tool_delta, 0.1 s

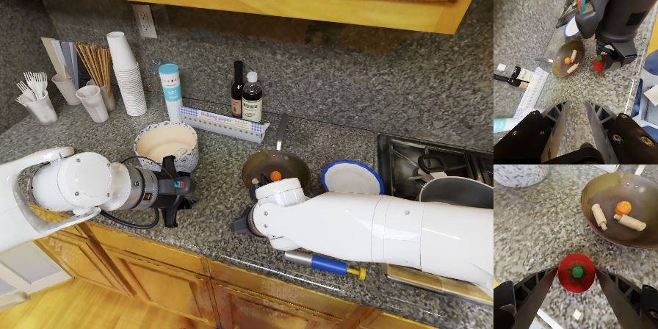R 22 635 404, -13 86 49, 96 0 26, 58. L -120 526 412, 46 74 49, 7 52 -85, 25. Camera 668, 0 72 69, 100 0 0

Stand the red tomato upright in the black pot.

R499500501500500500459 L500500500500500500499
